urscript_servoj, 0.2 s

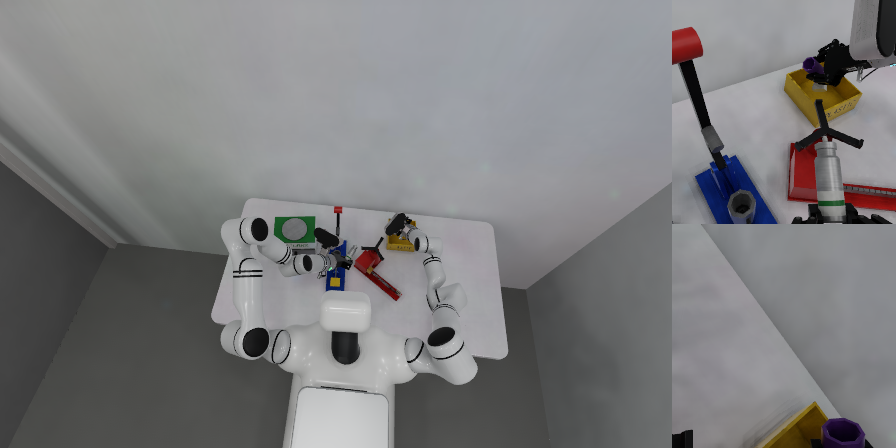R joints 49 109 -85 -36 37 34 -55, 607 -210 86, 68 14 -72, 63 -61 48, 31. L joints -104 -71 16 -113 -8 27 37, 371 7 195, 43 -44 -79, -55 -82 15, 21. Camera -170 18 1379, 51 3 -86, 6 -100 0
servoj([0.8481, 1.8973, -1.4826, -0.6236, 0.6382, 0.6008, -0.9668]) # right
rq_move(131) # right
servoj([-1.8141, -1.2450, 0.2838, -1.9783, -0.1466, 0.4686, 0.6454]) # left
rq_move(170) # left

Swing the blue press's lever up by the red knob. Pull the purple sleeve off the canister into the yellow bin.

servoj([0.8924, 1.9116, -1.4677, -0.4796, 0.7144, 0.5119, -1.0561]) # right
rq_move(181) # right
servoj([-1.6908, -1.2990, 0.2396, -2.0076, -0.0325, 0.6620, 0.6407]) # left
rq_move(215) # left
